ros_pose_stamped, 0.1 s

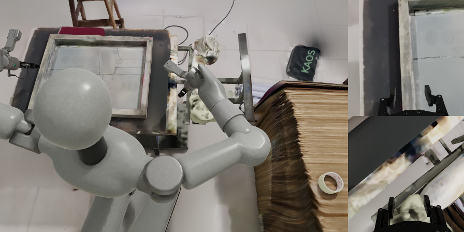R 490 -118 98, 24 27 -93, 94 -30 16, 52. L 321 611 145, 45 15 -88, 31 -95 0, 53. Camera -110 -293 1227, 37 14 -92, 36 -93 0
right_pose: {position: {x: 0.4903, y: -0.1175, z: 0.0983}, orientation: {x: -0.785, y: -0.592, z: -0.181, w: 0.033}}
right_gripper: {position: 0.0523}
left_pose: {position: {x: 0.3210, y: 0.6112, z: 0.1446}, orientation: {x: -0.957, y: -0.154, z: -0.242, w: 0.040}}
left_gripper: {position: 0.0528}

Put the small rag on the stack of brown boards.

right_pose: {position: {x: 0.4856, y: -0.1774, z: 0.1057}, orientation: {x: -0.732, y: -0.667, z: -0.137, w: 0.014}}
right_gripper: {position: 0.0473}
left_pose: {position: {x: 0.3220, y: 0.6116, z: 0.1458}, orientation: {x: -0.957, y: -0.154, z: -0.243, w: 0.039}}
left_gripper: {position: 0.0531}
